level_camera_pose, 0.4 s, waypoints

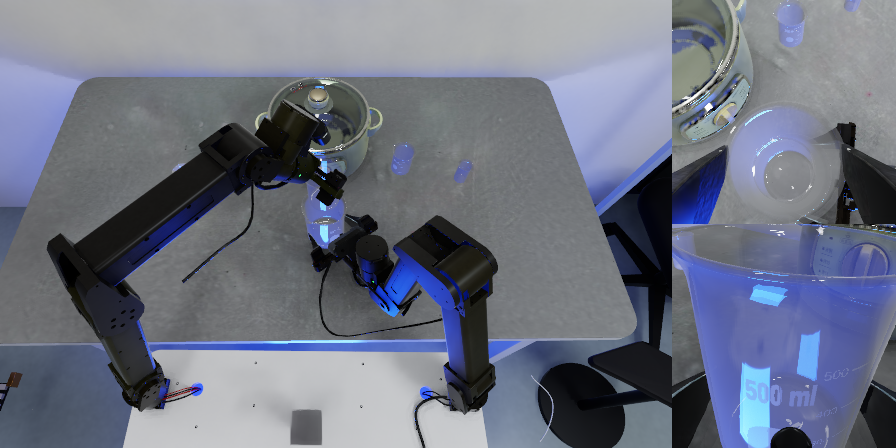R -12 816 445, -58 25 77, 80 -2 60, 87. L -20 617 452, 43 78 46, 73 0 -68, 73. Camera 859, 1 87 48, 100 -1 0
R497704361442525577580498560087 L495654363543578546573500432073

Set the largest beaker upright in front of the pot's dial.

R497704361442525577580499560077 L496666362545578544569500428062
